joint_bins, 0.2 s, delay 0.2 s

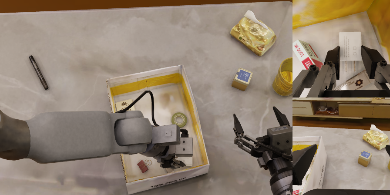R joints -102 76 33 129 12 -12 -2, 414 -209 252, 96 14 -26, 14 -99 -2, 98. L joints -10 -64 90 -91 -50 21 16, 361 -56 23, -3 -49 -87, -100 8 -1, 33. Camera 106 65 1064, 40 -2 -92, -5 -100 0

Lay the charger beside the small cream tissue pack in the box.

128 128 128 128 128 128 128 255 124 130 127 123 126 131 129 45
